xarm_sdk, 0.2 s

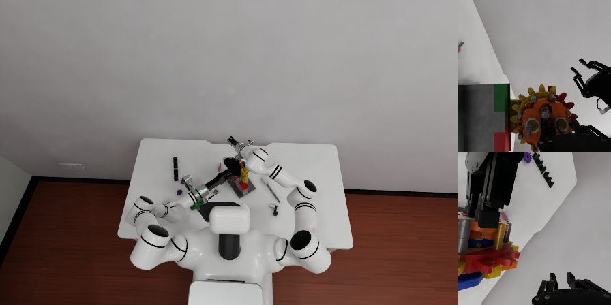R 543 15 262, 65 33 -69, 42 59 69, 23. L 409 16 200, 61 -79 1, 0 1 100, 35. Camera -157 -18 1373, 50 3 -87, 4 -100 -2
right.set_servo_cartesian([543.3, 14.7, 262.1, 135.0, 14.3, 130.8])
right.set_gripper_position(313)
left.set_servo_cartesian([409.3, 16.3, 200.3, 89.7, 0.4, 37.8])
left.set_gripper_position(474)

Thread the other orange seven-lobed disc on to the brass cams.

right.set_servo_cartesian([543.4, 14.6, 262.1, 135.1, 14.2, 130.7])
right.set_gripper_position(318)
left.set_servo_cartesian([410.3, 13.8, 200.3, 89.7, 0.4, 37.8])
left.set_gripper_position(0)
